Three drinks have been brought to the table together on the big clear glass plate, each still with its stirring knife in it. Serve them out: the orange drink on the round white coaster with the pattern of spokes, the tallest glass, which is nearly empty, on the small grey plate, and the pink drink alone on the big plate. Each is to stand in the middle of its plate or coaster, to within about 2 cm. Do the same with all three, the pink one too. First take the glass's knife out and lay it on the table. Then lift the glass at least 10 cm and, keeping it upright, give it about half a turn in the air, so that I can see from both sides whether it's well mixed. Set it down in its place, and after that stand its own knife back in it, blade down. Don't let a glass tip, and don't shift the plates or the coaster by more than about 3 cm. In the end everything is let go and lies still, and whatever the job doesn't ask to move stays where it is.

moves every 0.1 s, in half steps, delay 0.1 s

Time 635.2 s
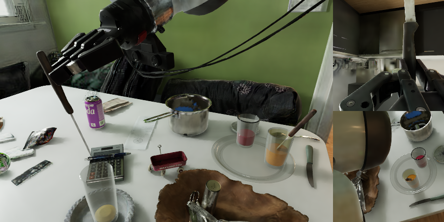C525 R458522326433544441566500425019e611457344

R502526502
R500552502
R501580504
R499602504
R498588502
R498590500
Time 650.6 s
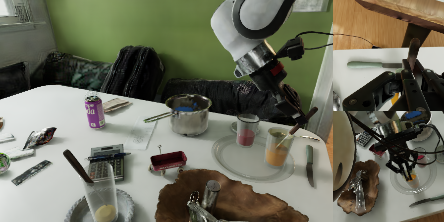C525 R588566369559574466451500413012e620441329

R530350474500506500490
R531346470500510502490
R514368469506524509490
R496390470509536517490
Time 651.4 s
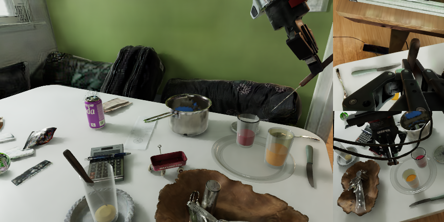C525 R582534365540583461431499427012e629431311

R417524522521556514490
R420536527523556514490
R422548531523556512490
R426556530522556510490
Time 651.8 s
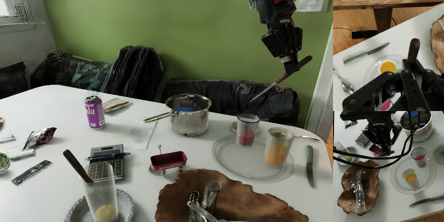C525 R569536370522591465416499446012e629431310

R430564528522558510490
R430568528522556508490
R431570525523556506490
R433572523523556504490
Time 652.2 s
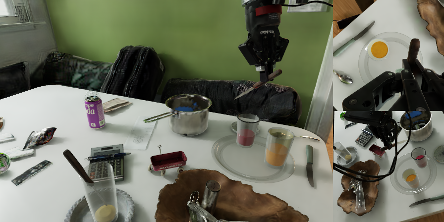C525 R559545376508596473405499469012e628432312

R433574521525556503490
R437574522525556501490
R441576523526554499490
R444578529526552497490
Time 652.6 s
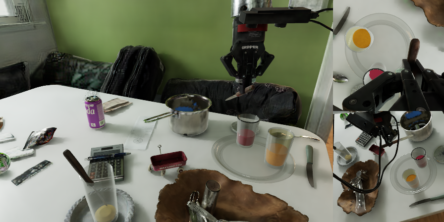C525 R549554381499599486400498496012e625433315

R447582530528552495490
R447584530527552493490
R449586532527554491490
R447586534525554491490
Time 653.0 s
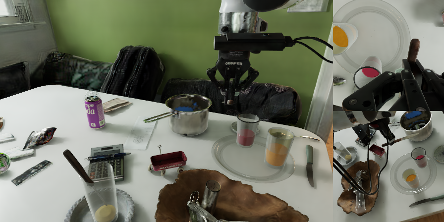C525 R541564385500600501402499520012e620437320

R444584539524554489490
R443584541524554489490
R441588544526554487490
R441590544526552487490
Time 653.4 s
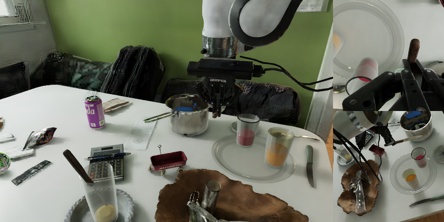C525 R534574390506599513410500544012e611444325

R445594543523552483490
R451594542523552481490
R457596543522544477490
R461594540522536477490
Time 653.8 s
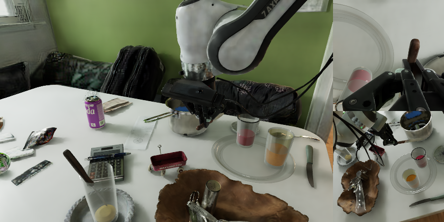C525 R527585394517596521423500564012e599454329

R472576534517524483490
R481570526514516487490
R492562522512510490490
R499554518510508490490
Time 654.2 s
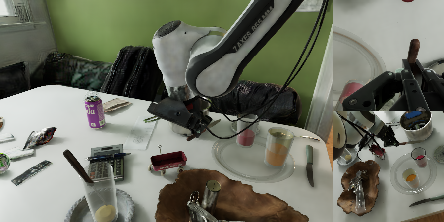C525 R522595397525593526428499569012e590464330

R504542511506506491490
R505538507505506493490
R505534505503506493490
R507532505503506495490
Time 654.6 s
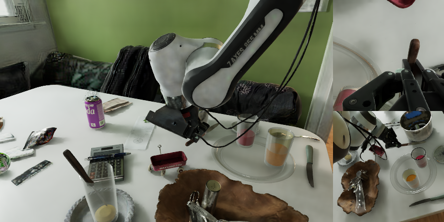C525 R522599398526592528428500570012e587468331

R507534503503506495490
R507530503503504495490
R506528501503504495490
R506528501503504495490
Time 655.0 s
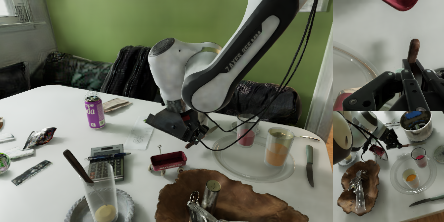C525 R522602399527592528429500570012e586470331

R506526501504504497490
R506526501504504497490
R504524501504504497490
R504522501
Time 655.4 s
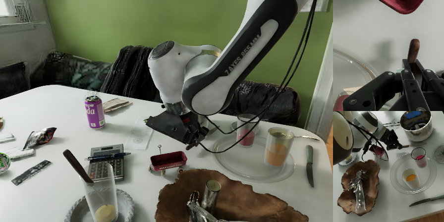C525 R523603399528592528429500570012e586470332

R502520502
R504520501
R504518501502504498532
R504518501502504498532
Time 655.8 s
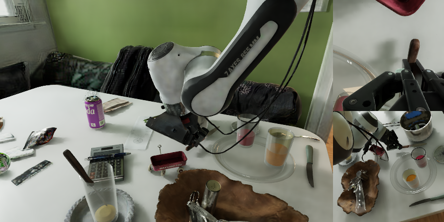C525 R523604399528592528429500570013e586471332

R504516501502504498531
R502512502502504498521
R502506500500502500511
hold
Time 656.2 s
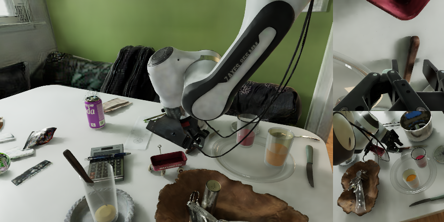C525 R523606399529591529430500571044e585472332

R502496498
R502496498
R502496498
R502496498
R502496498
R502498498
R504498497
R504496497
R504496499
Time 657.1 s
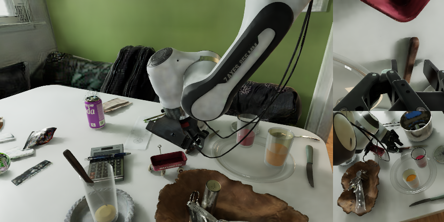C525 R523606399529592528430500571044e585473332

R502496498
R502496498
R502498498
R504498497
R504500497
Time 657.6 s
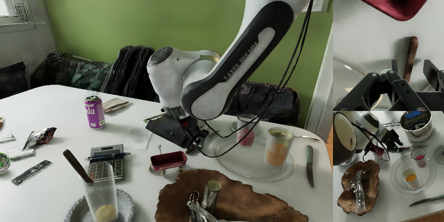C525 R523606399529592528430500572044e585473332

R504500497
hold
hold
hold
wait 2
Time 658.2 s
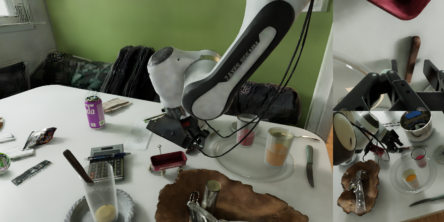C525 R523606399529592528430500572044e586472332

hold
R496476499
R493450497
R506418489500496500500
R518394478498494500500
R554384463491490506500
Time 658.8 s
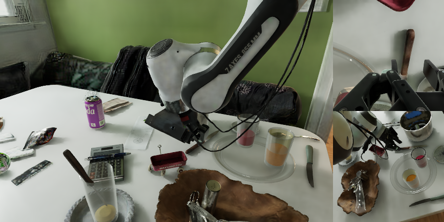C525 R522597399528592529429499570044e589466331

R584382449484486511500
R613392440478486514540
R628402433475484519540
R622422436477486521540
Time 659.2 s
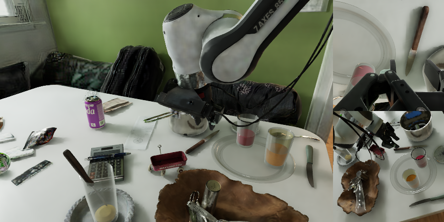C525 R532583395523594526425501566053e599452326

R610436438479488520530
R597446443481490518520
R563464456485492515510
R558466461487492515500
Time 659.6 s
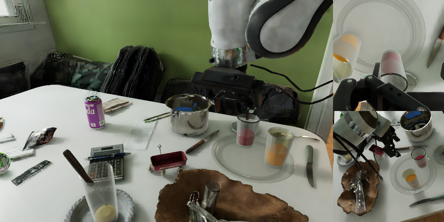C525 R551573387515597517420502560088e616438319

R558468463487492515500
R566464463485492517500
R552468474488496514500
R556468475488494514500
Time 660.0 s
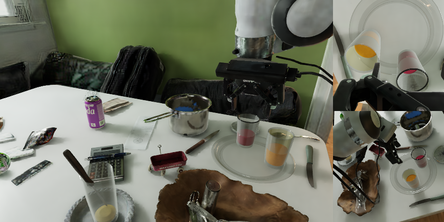C525 R561569381511599511417503556088e624433312

R558472473489494516500
R560476472487494517500
R547480481490496514500
R541490488492498514500
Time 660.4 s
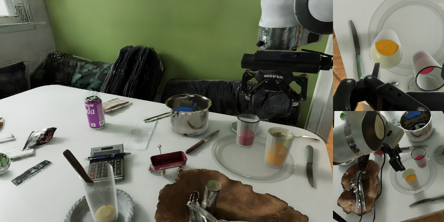C525 R571566376507600505415504552088e631430306

R529500492494500513500
R524508496494500513500
R518510501496502511500
R513508506496502511500
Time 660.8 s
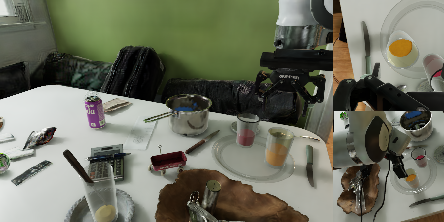C525 R576568373505600502414503550088e634429303

R502508510498502511500
R496508513498504511500
R490510514500504508500
R489512516500504508500
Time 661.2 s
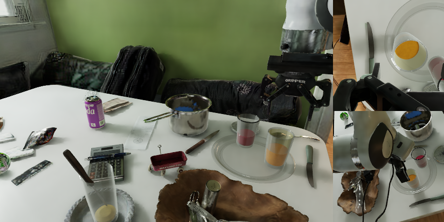C525 R578570372504600500413503550088e634429303

R489514516500504508500
R487512519500504508500
R488510521500504508500
R486506521499504506500
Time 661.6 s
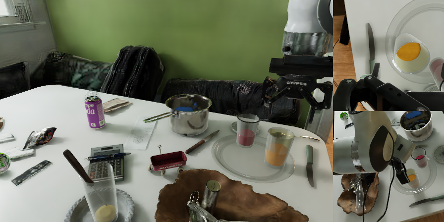C525 R579571372503600500413503549088e634429303

R486504521499506506500
R486504521499506506500
R486504521499506506500
R488504521499504506500
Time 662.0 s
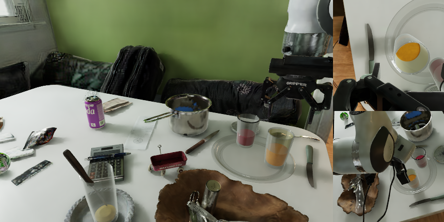C525 R578571372502600500414501550088e634429304

R489502516
R490502512
R493500505
R496500501
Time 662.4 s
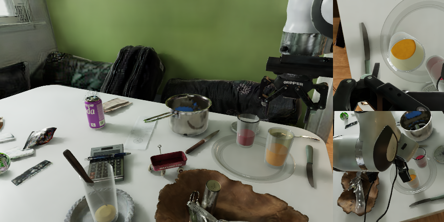C525 R577572375500600500414500551088e633429305

hold
R499498496
R499498496
R499498496
R499498496
R499498496
R499498496
R501498496
R501498496
R502498498
R502498498
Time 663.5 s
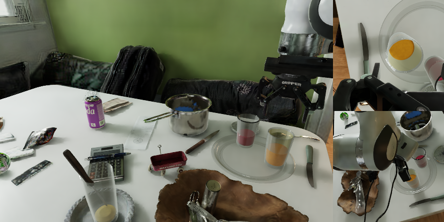C525 R577572375500600500414500551088e632430306

R502498498
R502498498
R502498498
R504518499
R506538499
R506554501
R504564501
R501562506
R499556506
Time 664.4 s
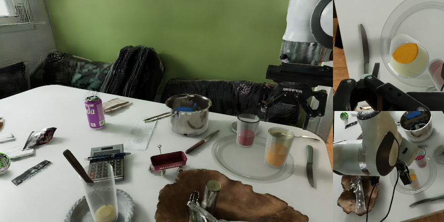C525 R578578374499600500414500551088e630430309

R498548509
R498540509
R498534509
R496530511
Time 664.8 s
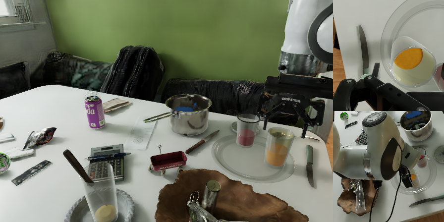C525 R578583373499600500414500551088e628432313

R496528511
R496526511
R496524511
R496520511
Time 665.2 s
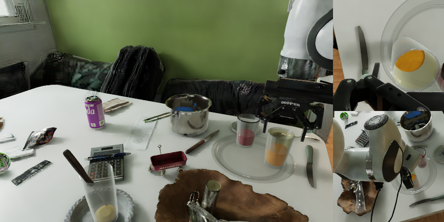C525 R578585373499600500414500551088e626433314

R496516511
R496512511
R496512511
R496510509500500498460
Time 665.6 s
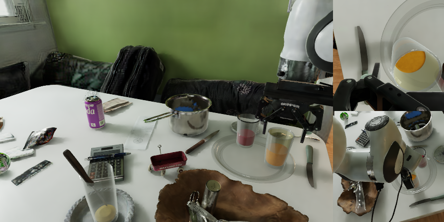C525 R578586374499600500414500552088e626433315

R499510504500498498460
R500506502500498498460
R500502500502498500460
R502500500502498500460
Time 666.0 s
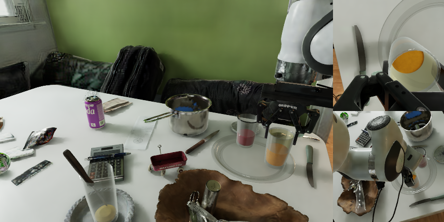C525 R577587375500600499414500552066e625434316

R502500500502498500460
R502500500502498500460
hold
hold
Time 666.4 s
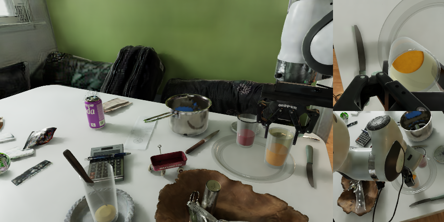C525 R577587375500600500414500551066e625434316

hold
R504500497
R504500497
R504474497
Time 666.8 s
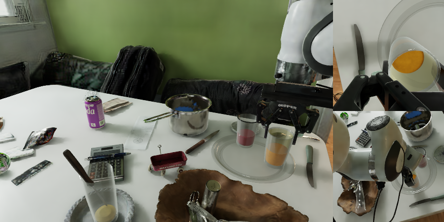C525 R577587375500600500414500550066e625433316

R504450497
R504416499
R506386499
R508358509
R510340521
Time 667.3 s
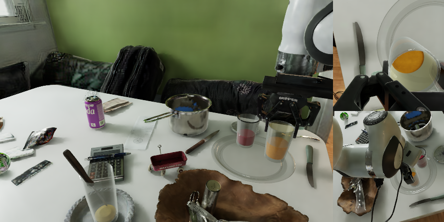C525 R577580376500600501414499551066e628432312

R511336539
R514340554
R513374569
R511406577
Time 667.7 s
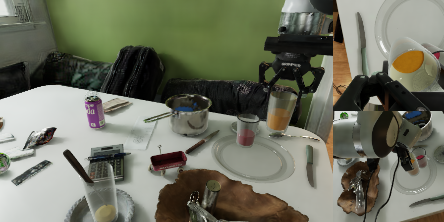C525 R577557384499600502414498552066e637428303

R507434580
R502464585493498497490
R495486593493498495490
R492500595493498495490
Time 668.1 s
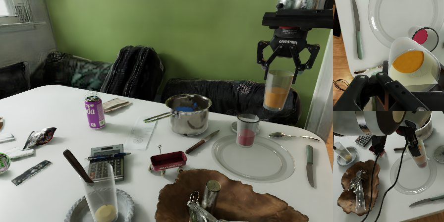C525 R578550396499600503415497552066e636429305

R488510600493498497490
R486514600493498497490
R488512596493498497490
R486508588494498499490
